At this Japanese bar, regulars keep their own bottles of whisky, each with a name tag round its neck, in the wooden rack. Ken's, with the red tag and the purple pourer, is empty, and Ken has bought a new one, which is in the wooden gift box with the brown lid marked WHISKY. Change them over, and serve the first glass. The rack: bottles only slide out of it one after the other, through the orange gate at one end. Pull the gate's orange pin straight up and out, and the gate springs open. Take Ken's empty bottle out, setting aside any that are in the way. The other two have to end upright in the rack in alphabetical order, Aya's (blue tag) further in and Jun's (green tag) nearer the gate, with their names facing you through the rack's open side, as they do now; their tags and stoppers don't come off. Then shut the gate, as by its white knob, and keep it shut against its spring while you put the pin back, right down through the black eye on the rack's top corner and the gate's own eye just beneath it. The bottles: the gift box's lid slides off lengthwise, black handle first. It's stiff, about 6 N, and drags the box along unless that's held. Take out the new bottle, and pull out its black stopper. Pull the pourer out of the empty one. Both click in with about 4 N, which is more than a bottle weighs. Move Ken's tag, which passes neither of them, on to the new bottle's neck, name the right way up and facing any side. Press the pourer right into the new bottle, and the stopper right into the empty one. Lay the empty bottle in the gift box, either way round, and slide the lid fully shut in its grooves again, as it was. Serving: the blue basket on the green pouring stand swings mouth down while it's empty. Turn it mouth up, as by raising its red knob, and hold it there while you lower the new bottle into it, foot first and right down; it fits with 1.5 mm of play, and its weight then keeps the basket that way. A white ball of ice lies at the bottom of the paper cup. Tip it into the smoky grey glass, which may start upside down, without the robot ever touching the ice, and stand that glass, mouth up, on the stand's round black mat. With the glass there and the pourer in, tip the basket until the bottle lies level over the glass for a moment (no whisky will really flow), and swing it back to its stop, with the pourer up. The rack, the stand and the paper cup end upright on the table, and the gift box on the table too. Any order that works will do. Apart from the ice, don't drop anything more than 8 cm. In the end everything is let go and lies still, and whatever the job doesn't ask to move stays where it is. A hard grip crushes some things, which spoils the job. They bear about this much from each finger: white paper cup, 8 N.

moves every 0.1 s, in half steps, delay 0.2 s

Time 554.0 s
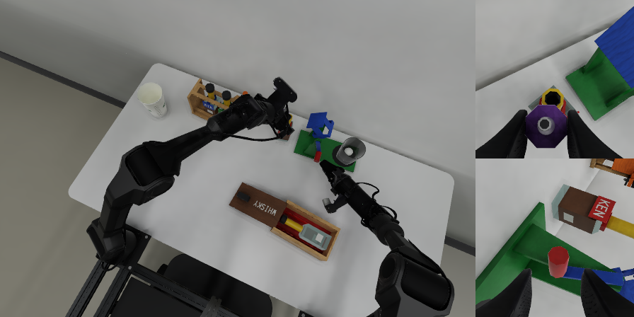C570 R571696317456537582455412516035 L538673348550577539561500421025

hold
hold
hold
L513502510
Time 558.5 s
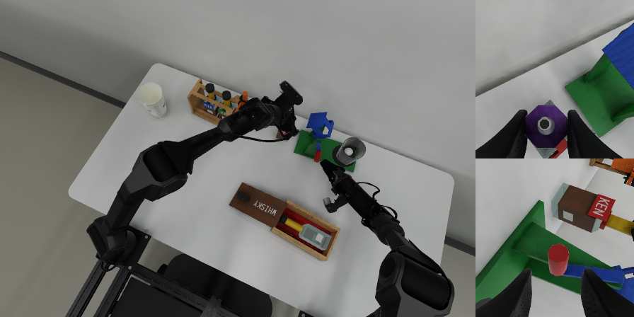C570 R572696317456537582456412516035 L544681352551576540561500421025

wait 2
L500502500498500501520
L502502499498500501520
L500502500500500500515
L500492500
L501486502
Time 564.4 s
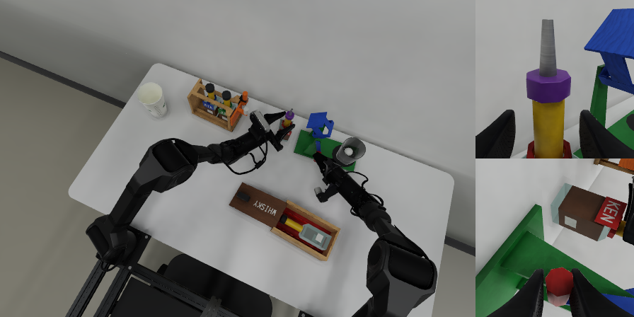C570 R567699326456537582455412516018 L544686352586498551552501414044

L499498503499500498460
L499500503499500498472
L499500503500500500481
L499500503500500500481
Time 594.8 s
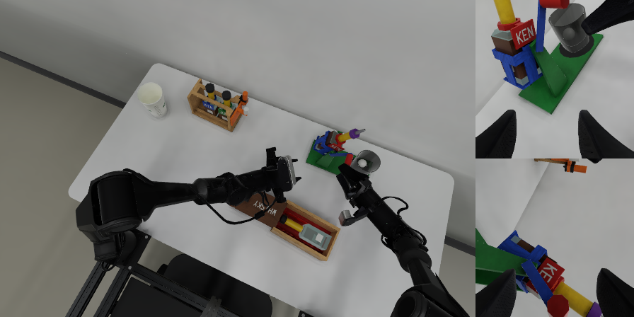C570 R574674304456523587481403516059 L543676305578552535516537409042

R496530480481532530500 L435522476485528540500
R497524488482532532500 L429520477485530540500
R498518495483532536500 L423520479485528540500
R498514501486532537500 L419526481485530540500
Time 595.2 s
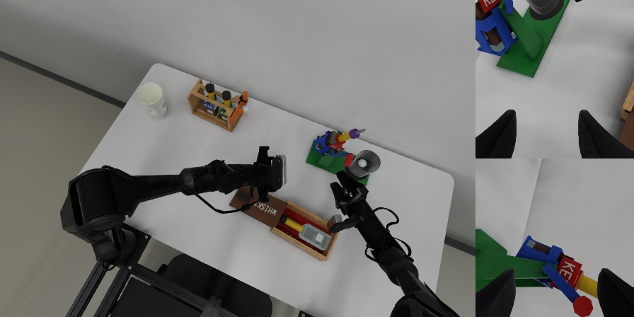C570 R573678300469524592504404527059 L531679303567572518494529405042

R500514504488530538500 L418532482487532539500
R501512502490520526500 L443526486490524526500
R501512502492520526500 L450534485489524520500
R499512503491520528500 L446548482487526519500
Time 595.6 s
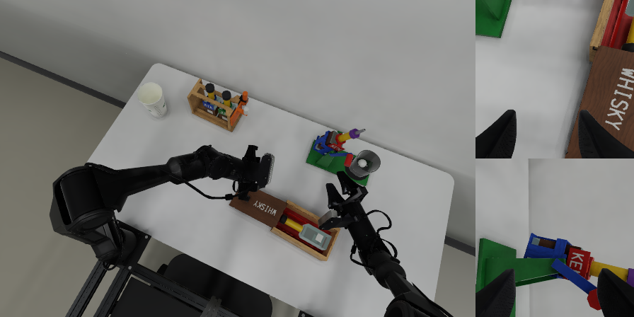C570 R572678301478523595523407528059 L520683301556583505478521405042

R498512501492518526500 L453548477486524517500
R501512502492518526500 L453560473482524514500
R501512502491518528500 L456574469479526512500
R498512501491518528500 L458578469475526509500
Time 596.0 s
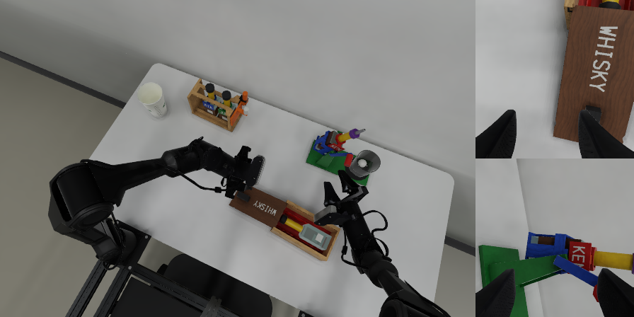C570 R572679302484523596537411527059 L513688300550586495466515407042

R498512501492522532500 L459576468476526504500
R498514501492524536500 L463570466477524502500
R500516500491528539500 L474548472482516499500
R500516500492528541500 L486526478487510501500
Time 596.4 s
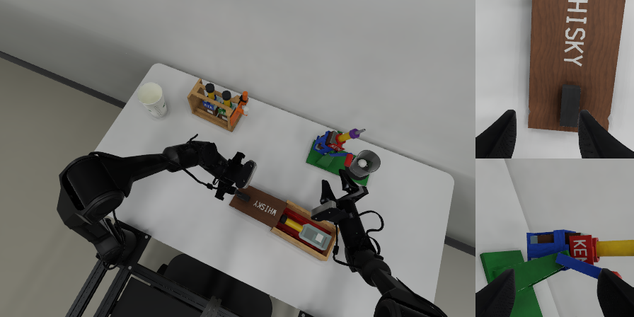C570 R572679303492523597554419523059 L507699297547586481454506411042

R501518497492528541500 L495512483490504502500
R501520497493528543500 L497510484492504501500
R503522497493528543500 L495510485492504501500
R503526497492528541500 L495510485491504504500
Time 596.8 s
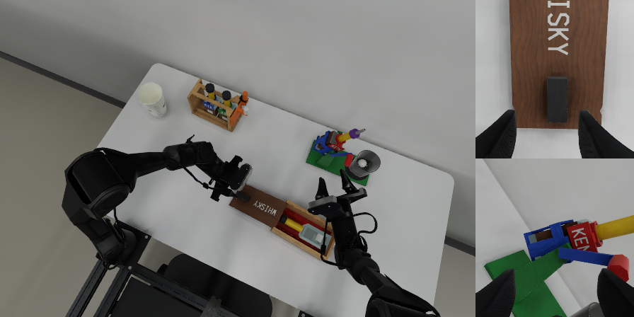C570 R572681304502524597573433515059 L506701296548585478452505413042

R503530497492530541500 L496508486493502503500
R503534497492530541500 L497506493
R504540498492530541500
R504544500492528541500
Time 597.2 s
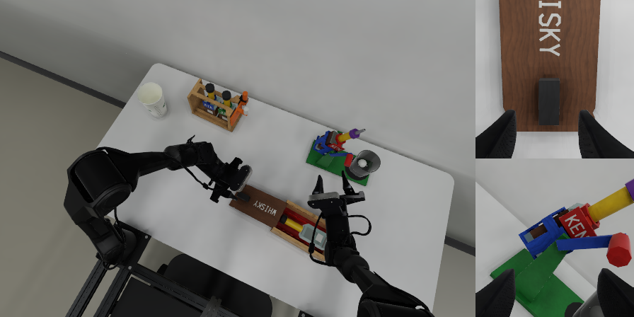C570 R572682304513526596587451501059 L505702295547585475451501413042

R502546505491528539500
R502548510491530539500
R500552515491530539500
R500558520492530541500
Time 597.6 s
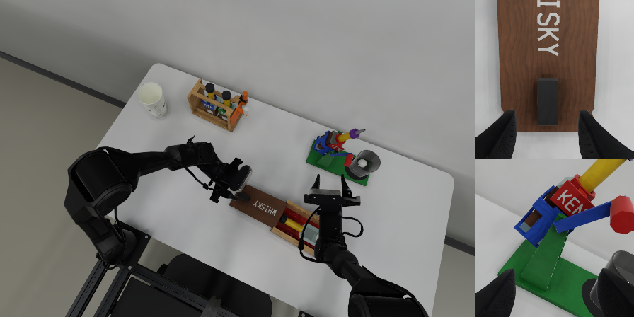C570 R573687305523532592594470487059 L505702295546585475450501413042

R500560529492526536500
R500558530491522530500
R498552529492518526500
R496544521493512518500
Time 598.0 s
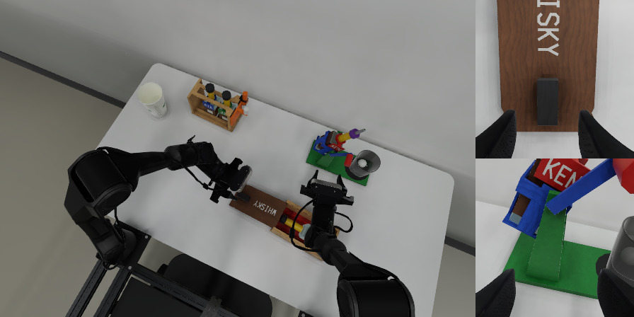C570 R573694309532539587595488471059 L505702295546585475450501413042

R495538518493508514500
R496534515494506511500
R495532513494504511500
R494530511495504509500
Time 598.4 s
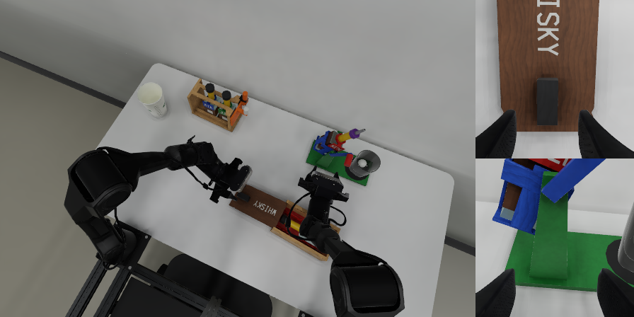C570 R574699313534543584593495464059 L505702295546585475450501413042

R494530511495502509500
R494528511495502509500
R496528511495504509500
R496522506494502507500
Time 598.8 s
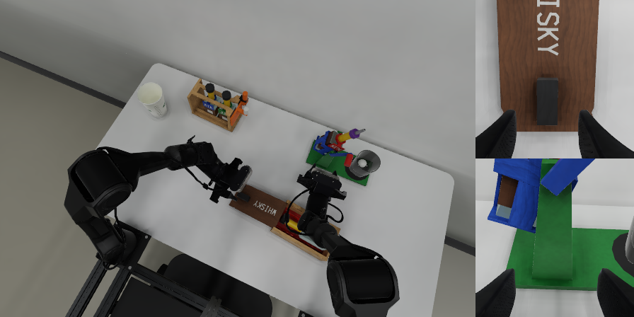C570 R574702315535545582592499462059 L505702295546585475450501413042

R495520502495500504500
R495516498
R493516499
R494514501
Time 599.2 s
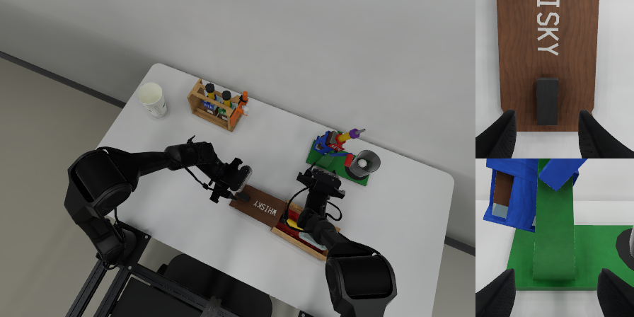C570 R574703315535545582592500460059 L505702295546585475450501413042

R494514501
R496512500
R496508500
R496504500
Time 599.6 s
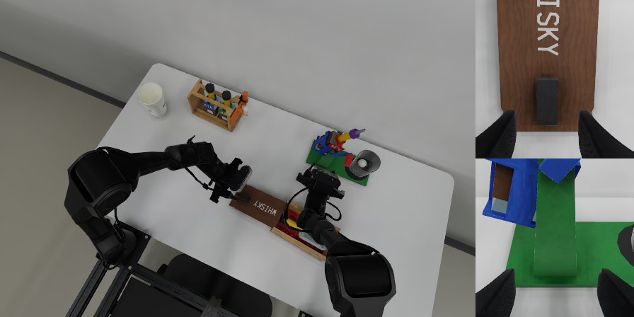C570 R573704315535547581592500460059 L505702295546585475450501413042

R498500501
hold
hold
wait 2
R510508517
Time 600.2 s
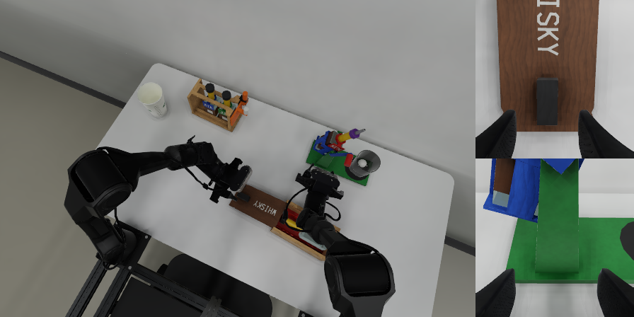C570 R573705315534547581592501461059 L505702295546585475450501413042

R517518534
R522524545
R526526543
R518518527
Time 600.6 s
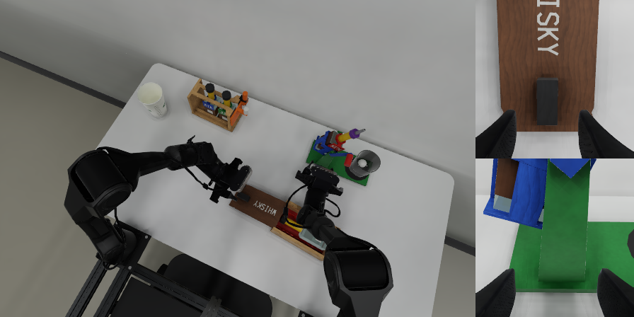C570 R574707320534547582592501461059 L505702295546585475450501413042

R509510511
R505504502
R504502500
R504502500499502498472
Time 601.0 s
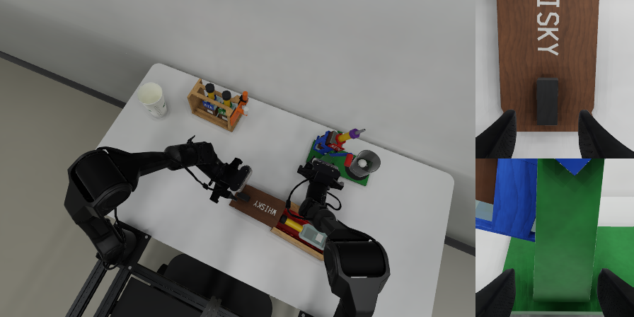C570 R576709323534547581592501461059 L505702295546585475450501413042

R504502500499502498472
R504502498499500498485
R504502498499500498492
R502502499499500498492
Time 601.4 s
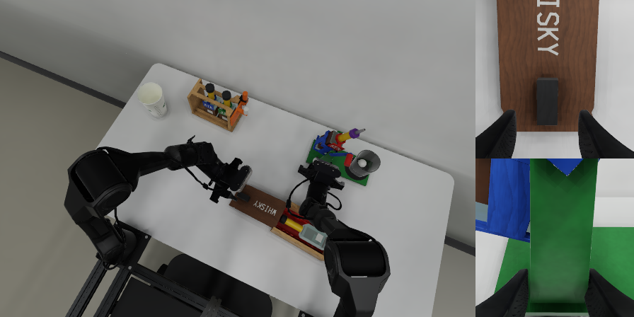C570 R576709323534547581592501461040 L505702295546585475450501413042

R500502500499500498492
R489500509499498498490
R478500521499496498490
R473500527
R464500533500492500490
R466500526500492500490
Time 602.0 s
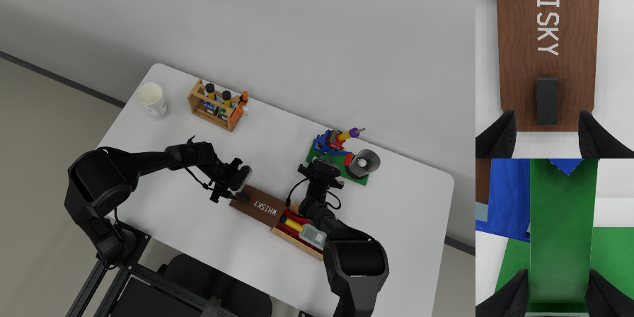C570 R576709325535547581591501459040 L505702295546585475450501413042

R461500526498490501490
R459500525497490499490
R455502527497488499490
R457502521497488499490
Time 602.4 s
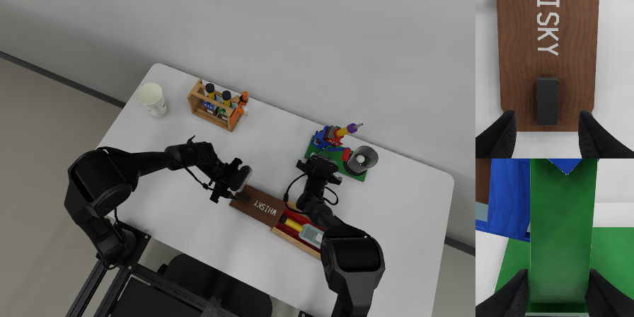C570 R575709328535547581591501459040 L505702295546585475450501413042

R458502519497488499490
R457502517497488499490
R453502518497488499490
R452502519497488499490
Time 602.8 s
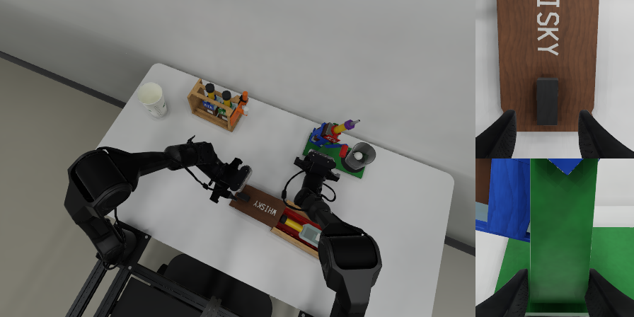C570 R574709331535547581592501460040 L505702295546585475450501413042

R453502518497488499490
R456502513497488499490
R460502509497488499490
R462502508497488499490
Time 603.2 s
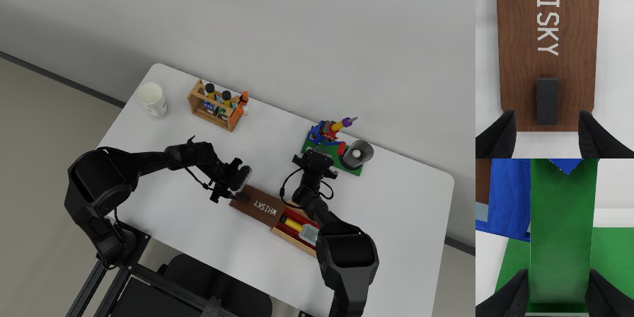C570 R572709332535547581592501460040 L505702295546585475450501413042

R461502506498488501490
R461502506498488501490
R466502506498490501490
R469502505498490501490
R477502502498492501490
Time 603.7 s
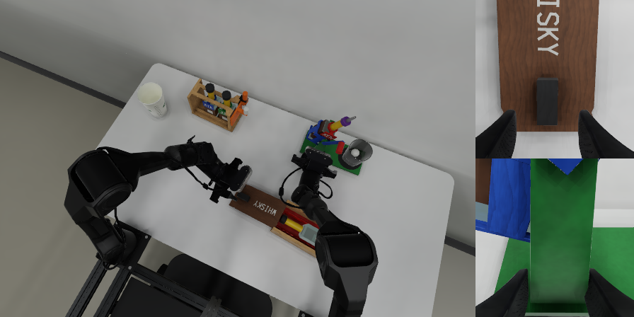C570 R571709333533547582592501462040 L505702295546585475450501413042

R485502500
R491502500
R495502498
R497502497
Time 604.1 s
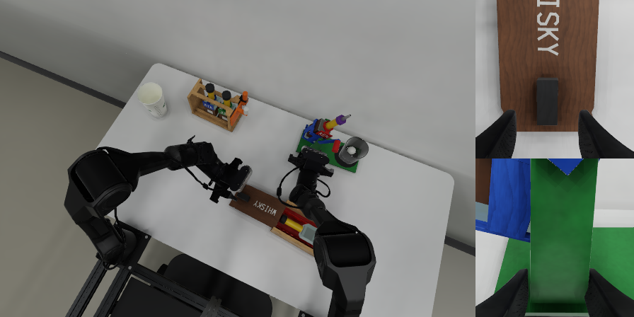C570 R568709334531547583593501464040 L505702295546585475450501413042

hold
hold
hold
hold
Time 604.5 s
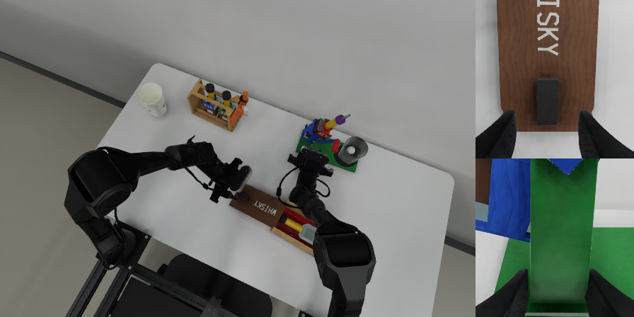C570 R568709334531547583594501465040 L505702295546585475450501413042

R499500498500500500520
R499500498500500500520
R504500498500502500513
R516500497500506500500
R516500497501506502500
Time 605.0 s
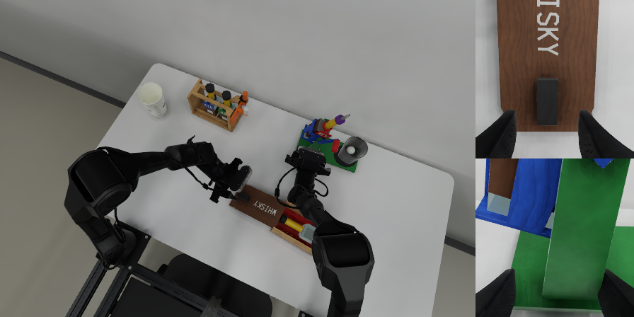C570 R565709334528547583595500468059 L505702295546585475450501413042

R514500498501506502500
R507482475501506502500
R497464453
R491440436496498506500
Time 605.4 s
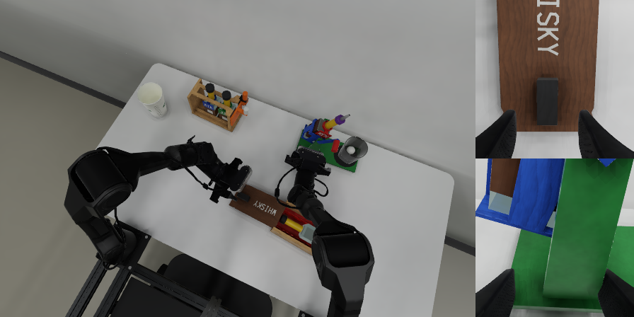C570 R565710333528549583595500468060 L505702295546585475450501413042

R495420434494494511500
R517432435486492517460
R538452437478492521460
R558476435474496520460
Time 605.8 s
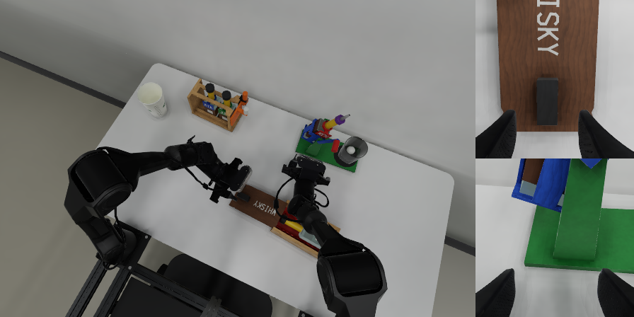C570 R560700319518558579597505475035 L505702295546585475450501413042

R566488431471500519475
R557492446478502514490
R554494443479504512500
R556494438479506512500
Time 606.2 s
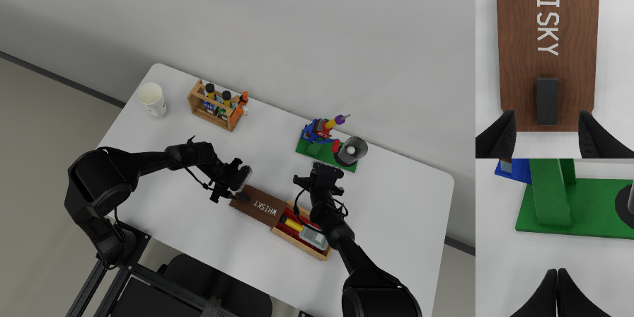C570 R566699309509572569596511476000 L505702295546585475450501413042

R554492439481506511500
R552492435481506511500
R548492431479504512500
R545492430479506512500
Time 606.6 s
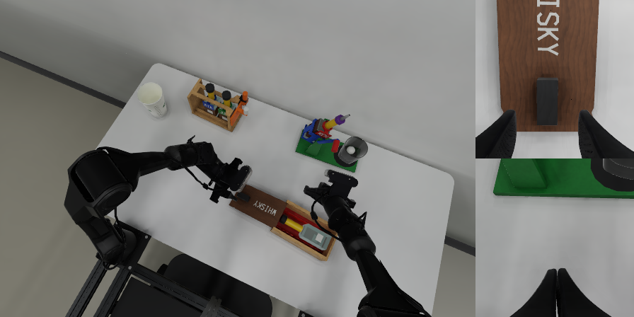C570 R571699297503582558595515474000 L505702295546585475450501413042

R541492425479508512500
R539492421478508510500
R539492419478508510500
R534492419475510509500
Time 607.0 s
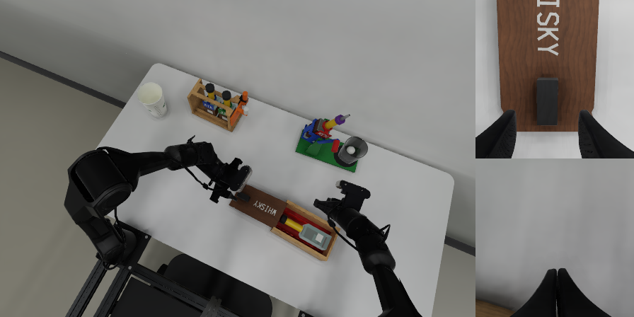C570 R574699284496589545594519471000 L505702295546585475450501413042

R529492417475512509500
R524492426477514508500
R517492435478514505500
R513492446480514504500
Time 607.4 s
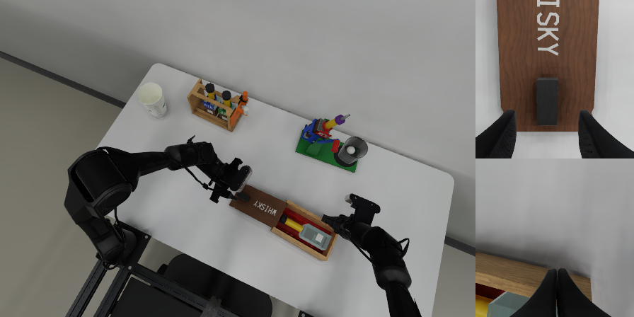C570 R576698268490595529591520465000 L505702295546585475450501413042

R512492453482514504500
R513494461486514502500
R515494476492512501500
R514494483494510501500
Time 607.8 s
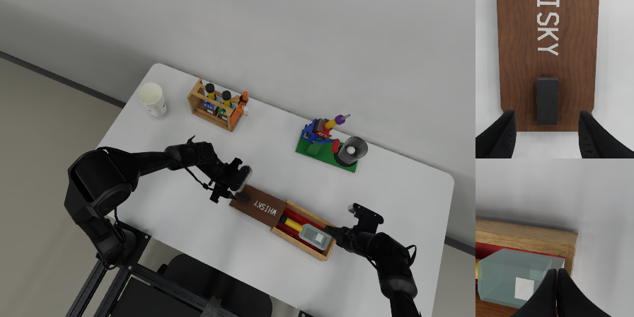C570 R575697260488598518589518459000 L505702295546585475450501413042

R512492488495510498500
R510492489495510498500
R510492489497510497500
R509492490497510499500
